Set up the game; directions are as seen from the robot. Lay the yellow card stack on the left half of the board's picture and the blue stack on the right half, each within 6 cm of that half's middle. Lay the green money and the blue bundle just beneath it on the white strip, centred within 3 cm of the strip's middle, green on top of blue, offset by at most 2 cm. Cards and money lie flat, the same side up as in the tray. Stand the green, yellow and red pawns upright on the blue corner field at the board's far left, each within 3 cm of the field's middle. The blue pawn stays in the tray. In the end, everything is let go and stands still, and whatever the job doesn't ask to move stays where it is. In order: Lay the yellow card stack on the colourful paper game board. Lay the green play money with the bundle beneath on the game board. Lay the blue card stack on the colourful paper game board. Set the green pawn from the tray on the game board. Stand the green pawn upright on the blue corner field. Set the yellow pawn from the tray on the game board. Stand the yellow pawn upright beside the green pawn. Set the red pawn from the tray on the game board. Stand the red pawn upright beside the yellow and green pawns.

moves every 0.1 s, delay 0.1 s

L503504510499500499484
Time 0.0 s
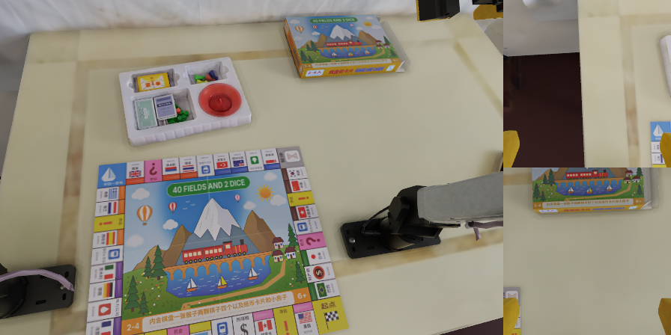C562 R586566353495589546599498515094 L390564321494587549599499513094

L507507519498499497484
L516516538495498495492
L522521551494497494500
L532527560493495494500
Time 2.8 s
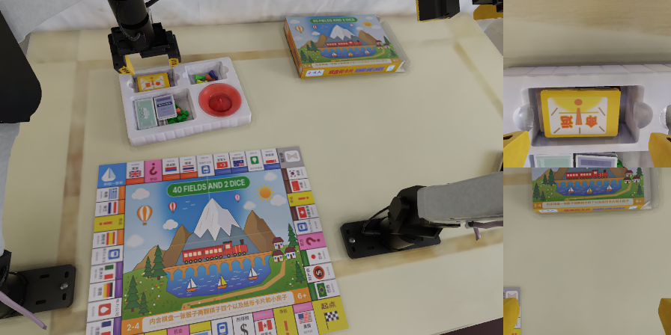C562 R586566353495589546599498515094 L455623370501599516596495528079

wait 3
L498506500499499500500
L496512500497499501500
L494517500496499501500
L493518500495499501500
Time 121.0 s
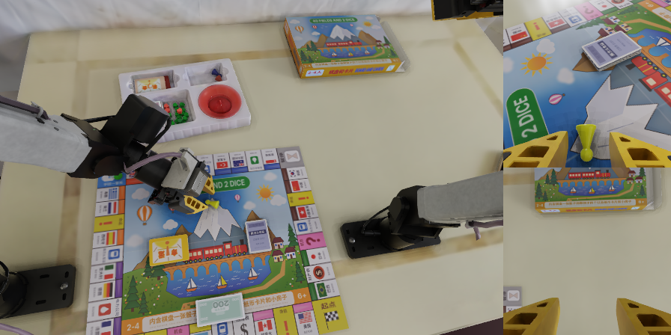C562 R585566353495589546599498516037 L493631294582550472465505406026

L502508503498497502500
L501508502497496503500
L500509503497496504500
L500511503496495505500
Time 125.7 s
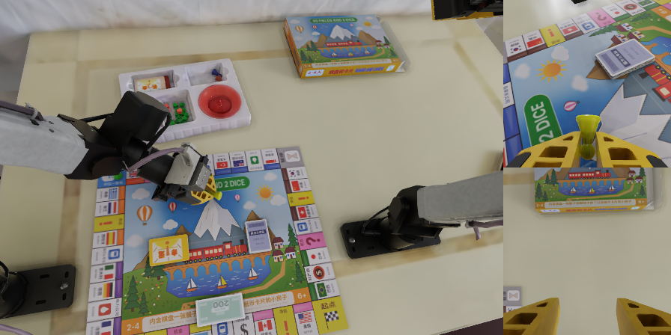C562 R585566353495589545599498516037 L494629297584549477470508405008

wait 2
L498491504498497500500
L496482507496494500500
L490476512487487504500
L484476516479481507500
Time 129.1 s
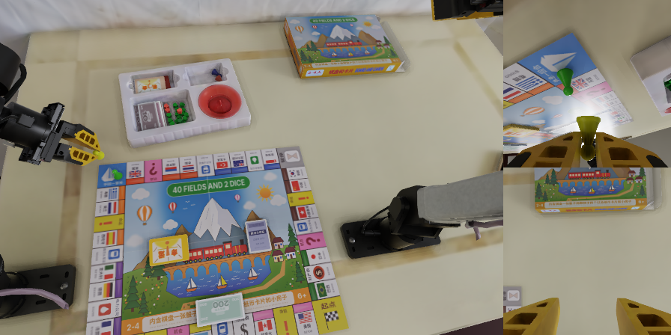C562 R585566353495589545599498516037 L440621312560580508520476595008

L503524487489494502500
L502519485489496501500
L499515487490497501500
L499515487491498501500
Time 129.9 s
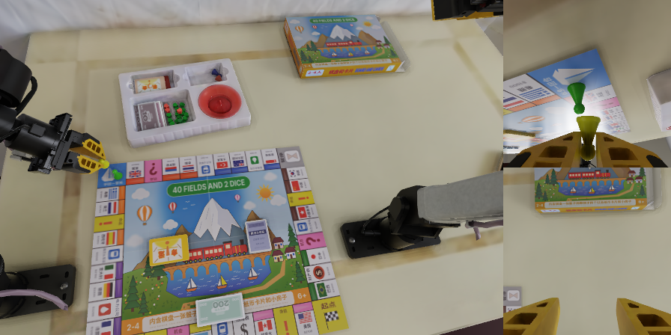C562 R585566353495589545599498516037 L441626310559580506514482597008

L500503497
L500501498
hold
hold
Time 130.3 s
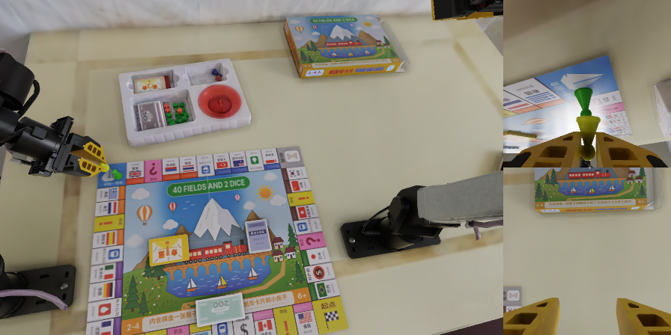C562 R585566353495589545599498516037 L440627309558581504514485598008

hold
L500505497498500500500
L500509495495500501500
L500508495496500501500
L500508496496500500500
L500507497496500500500
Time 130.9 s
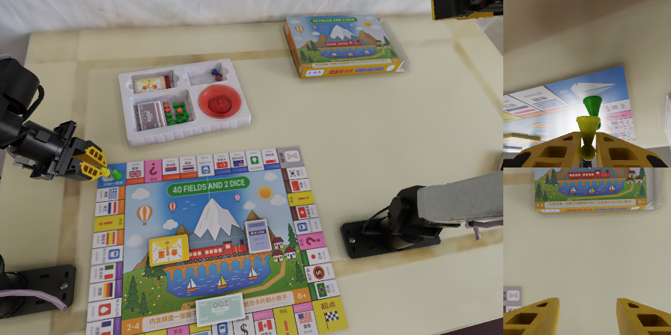C562 R585566353495589545599498516037 L440630307558582501514489598008

L500508497496500500500
L500507497496500500500
L500507497496500500500
L500507497496500500500
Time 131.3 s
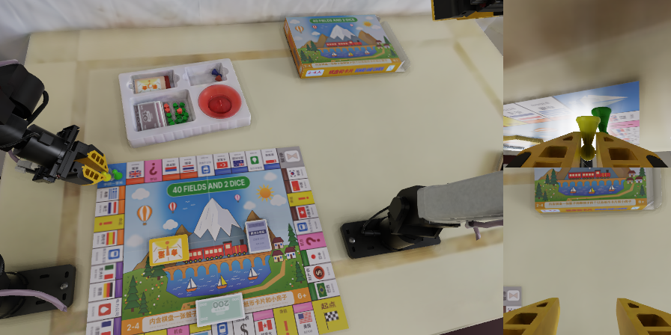C562 R585566353495589545599498516037 L440632306558582496514495599008

L500506498497500500500
L500503499
hold
hold
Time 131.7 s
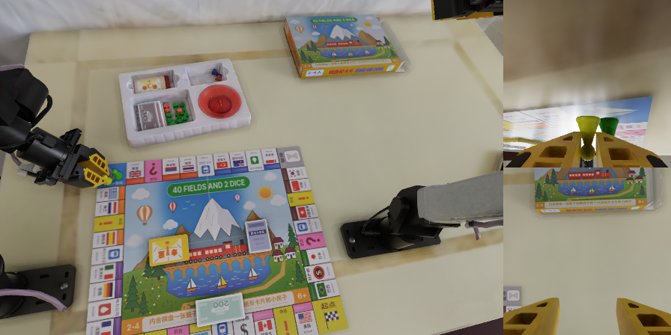C562 R585566353495589545599498516037 L440634305557582493514498599008

hold
L500500501500500500514
L500500500500500500506
hold
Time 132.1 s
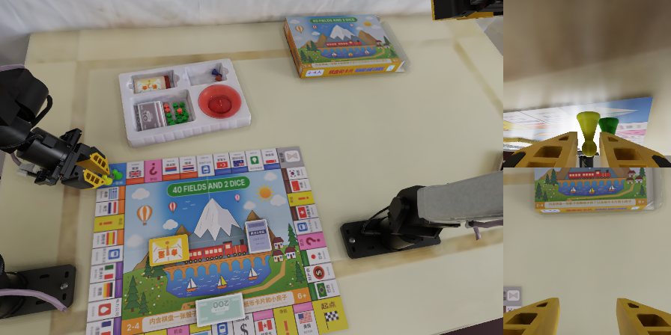C562 R585566353495589545599498516037 L440634305557582493514498599015

hold
hold
hold
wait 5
L495489502501500500512
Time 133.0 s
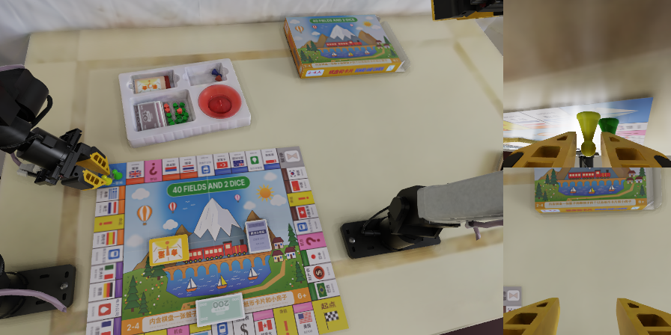C562 R585566353495589545599498516037 L440634305557582493514498599015

L490478503502500500512
L485467510504501500506
L481459522509502500500
L487465536514508502500
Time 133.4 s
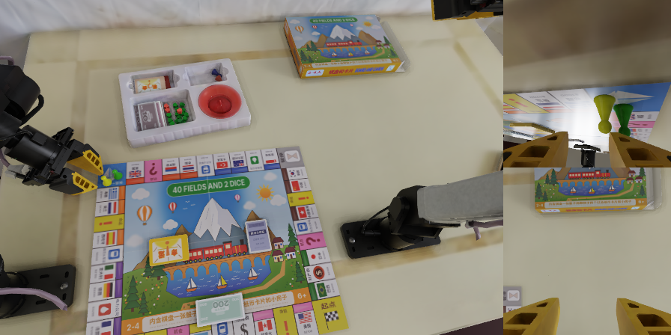C562 R585566353495589545599498516037 L438629303558581488513505599026

L494473545518513504500
L507481561522519506500
L517488569523524508500
L527493577525527509500
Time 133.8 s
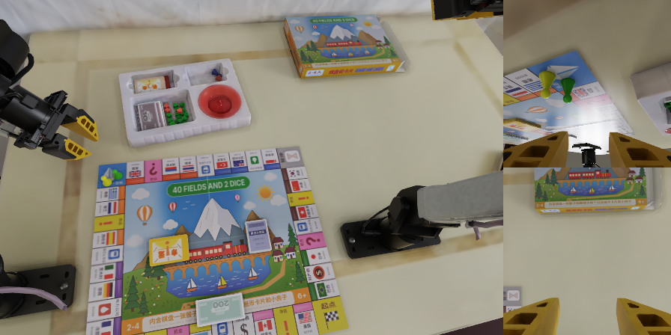C562 R585566353495589545599498516037 L437621315554584495522492597026

L531494582528528510500
L537496581529528510495
L541496578529528511495
L548497573529528510500
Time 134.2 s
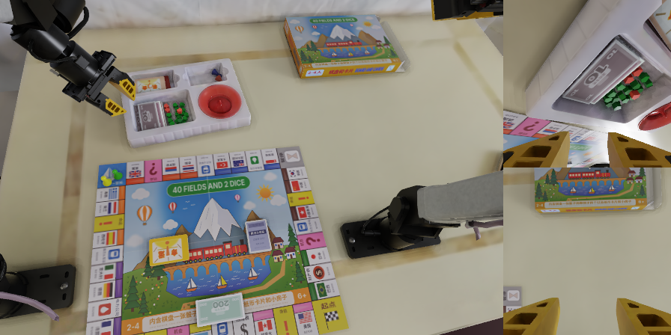C562 R585566353495589545599498516037 L451620343546589504553469579023

L553497570529527510500
L558499565529527509500
L560500562529526509500
L557504551527523509500
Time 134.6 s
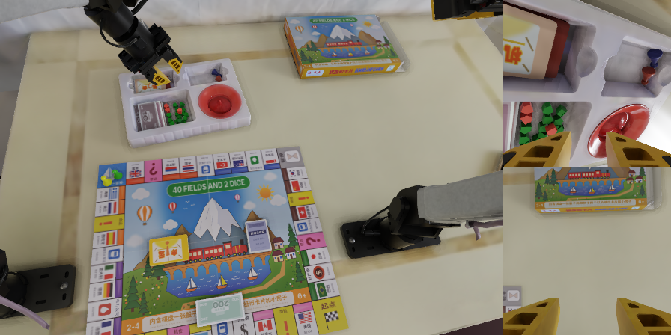C562 R585566353495589545599498516037 L471620365542589517574455549022

L554507543525521508500
L539507531519516507500
L527505524515512505500
L512500517511507503500
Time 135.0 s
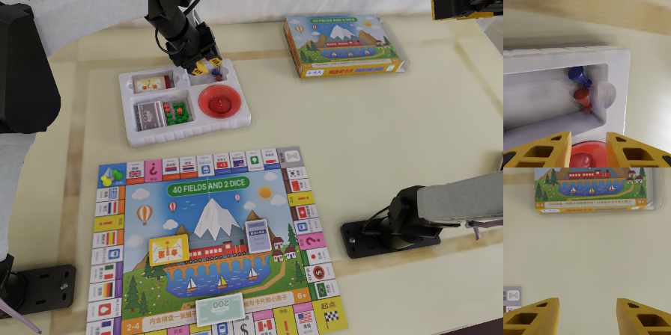C562 R585566353495589545599498516037 L489625375542587526585452523022

L504495514508503502500
L501494511506502501500
L501494510505502501500
L501495508504502501500
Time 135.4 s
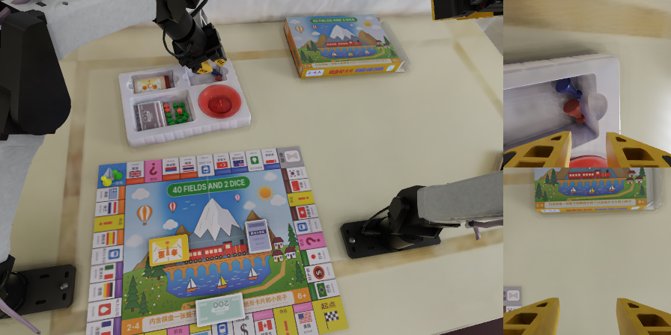C562 R585566353495589545599498516037 L491625377541586529586452518022

L501496508504502501500
L500498505503501501500
L500500503
L500500502
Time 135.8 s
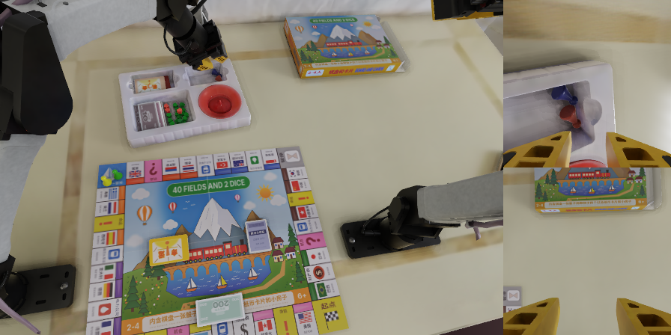C562 R585566353495589545599498516037 L491624379541586531587453516022

hold
hold
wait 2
L500502500498500499500
L500505500496500499500
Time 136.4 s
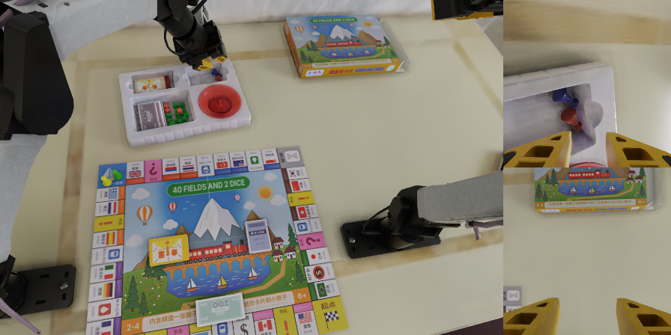C562 R585566353495589545599498516037 L491624379541586532587453515022

L499509499493501499500
L497513498492500499500
L498513498492501498500
L498512497491501497500
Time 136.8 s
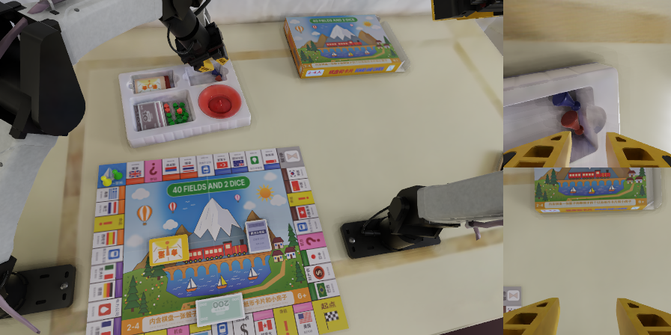C562 R585566353495589545599498516037 L492627380540587528588455517022

L498511498493500497500
L497511499494500497500
L496507498495500498500
L496507498495500498500
